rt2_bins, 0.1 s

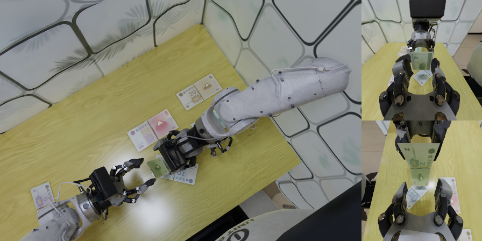R 314 29 108, 1 84 -55, 100 0 1, 73. L 312 82 156, 0 -100 -4, -100 0 1, 48. Camera 224 33 912, 20 -12 -97, -53 -85 0

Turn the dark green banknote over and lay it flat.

0 128 128 128 128 128 128 103 128 127 129 127 128 128 168
